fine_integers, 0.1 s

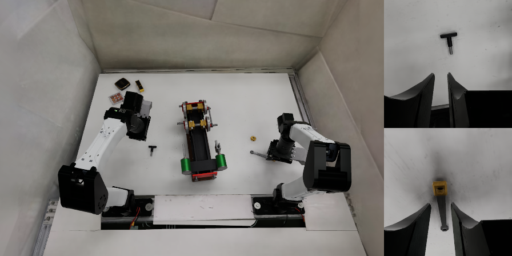R 220 -317 24, -5 -11 -99, -92 39 1, 30. L 259 251 142, 36 -9 -93, -21 -98 1, 19. Camera -178 44 953, 51 0 -86, -1 -100 0
21960,-31677,2353,16726,-25367,928,3001,25878,25103,14165,30216,-3256,5852,1912

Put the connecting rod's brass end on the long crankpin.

21881,-31793,1777,16904,-25193,1016,3019,25868,25102,14159,30213,-3255,5851,1935
